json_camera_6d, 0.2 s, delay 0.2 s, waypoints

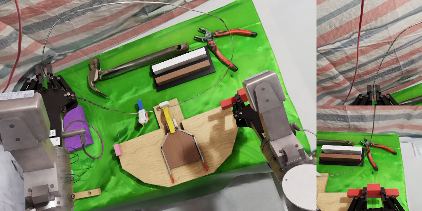R 189 -19 562, -8 -57 82, 92 -36 -16, 26. L -183 -54 424, -22 -87 44, 97 -14 21, 8. Camera 713, -22 -15 -96
{"right": {"position": [0.189, -0.019, 0.562], "rotation": [-0.386, -0.738, -0.553, 0.919, -0.362, -0.157], "gripper": 0.026}, "left": {"position": [-0.183, -0.054, 0.424], "rotation": [0.123, -0.475, -0.871, 0.967, -0.139, 0.212], "gripper": 0.008}}

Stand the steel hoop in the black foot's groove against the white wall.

{"right": {"position": [0.110, -0.044, 0.578], "rotation": [-0.370, -0.703, -0.607, 0.923, -0.354, -0.152], "gripper": 0.000}, "left": {"position": [-0.139, -0.102, 0.378], "rotation": [0.403, -0.342, -0.849, 0.874, -0.129, 0.468], "gripper": 0.000}}
